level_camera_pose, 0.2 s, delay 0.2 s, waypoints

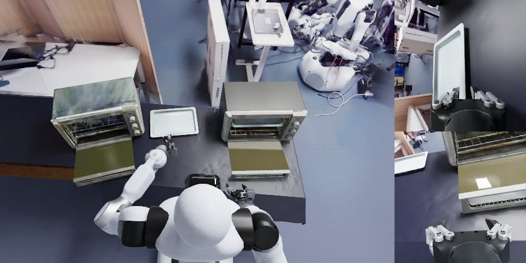R 236 1267 441, -8 67 74, 99 14 -1, 90. L -142 1282 755, 15 59 79, 7 79 -61, 27. Camera 1312, 2 85 53, 100 -2 0
R559817360492567574599514499090 L464820439515559579507579439027

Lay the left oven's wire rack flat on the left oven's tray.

L461814429517559579507579439027
